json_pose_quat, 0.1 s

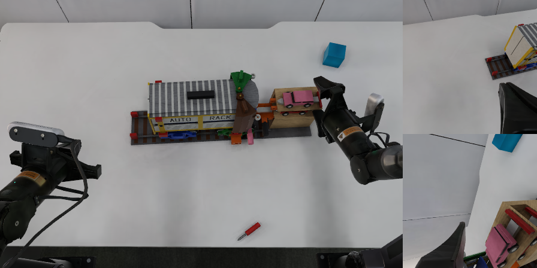R 391 -285 144, 90 21 -37, -33 -20 -92, 98. L 244 259 233, 75 -15 -65, -19 -98 1, 0. Camera 11 5 845, 38 0 -92, -2 -100 -1
{"right": {"position": [0.391, -0.285, 0.144], "rotation": [0.415, -0.679, 0.475, -0.376], "gripper": 0.098}, "left": {"position": [0.244, 0.259, 0.233], "rotation": [0.043, 0.903, -0.088, 0.418], "gripper": 0.000}}

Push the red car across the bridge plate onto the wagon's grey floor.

{"right": {"position": [0.398, -0.285, 0.141], "rotation": [0.413, -0.677, 0.478, -0.378]}}
